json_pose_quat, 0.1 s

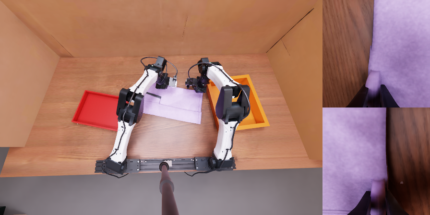R 451 -223 19, -1 0 -100, 98 -21 -1, 11. L 499 -12 20, 16 -38 -91, -95 21 -25, 11. Camera 63 32 796, 33 -1 -94, -2 -100 0
{"right": {"position": [0.451, -0.223, 0.019], "rotation": [0.004, -0.777, -0.629, 0.003], "gripper": 0.011}, "left": {"position": [0.499, -0.012, 0.020], "rotation": [0.054, 0.596, -0.775, 0.202], "gripper": 0.011}}

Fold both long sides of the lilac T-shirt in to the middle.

{"right": {"position": [0.451, -0.223, 0.020], "rotation": [0.001, -0.777, -0.629, 0.003], "gripper": 0.000}, "left": {"position": [0.498, -0.013, 0.018], "rotation": [0.055, 0.596, -0.775, 0.201], "gripper": 0.000}}
